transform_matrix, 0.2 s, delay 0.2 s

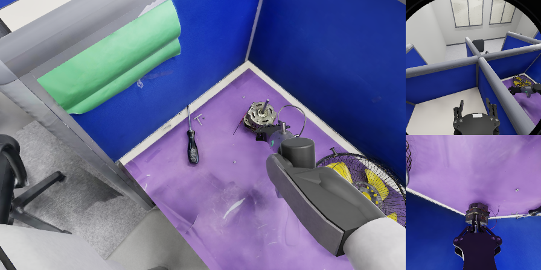R 551 15 81, 51 41 -76, -72 69 -10, 5. L 470 444 530, 77 -27 -58, -34 -94 -3, 70. Camera 189 -52 748, 31 26 -92, 66 -76 1
right matrix: -0.480 -0.716 0.506 0.551 -0.595 0.690 0.413 0.015 -0.645 -0.103 -0.758 0.081; gripper: 0.005
left matrix: 0.534 -0.344 0.772 0.470 -0.219 -0.939 -0.266 0.444 0.816 -0.027 -0.577 0.530; gripper: 0.070

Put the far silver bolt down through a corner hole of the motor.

right matrix: -0.486 -0.712 0.508 0.551 -0.589 0.696 0.412 0.012 -0.646 -0.099 -0.757 0.080; gripper: 0.000
